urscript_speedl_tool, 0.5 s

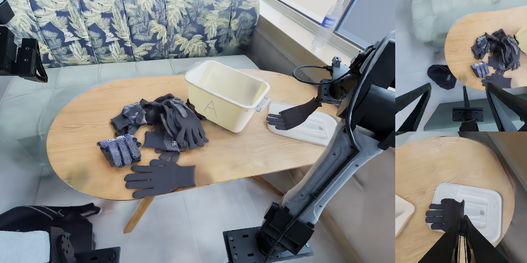R 465 402 554, 4 81 58, 99 3 -11, 9. L -323 225 317, -9 87 48, 99 2 16, 98. Camera 544, 6 74 67, 100 -8 0

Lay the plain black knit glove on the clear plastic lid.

speedl(in_tool([-0.061, 0.110, 0.071, 0.00, 0.00, 0.00]), a=5) # right
rq_move(248) # right
speedl(in_tool([0.000, 0.000, 0.000, 0.00, 0.00, 0.00]), a=5) # left
rq_move(0) # left
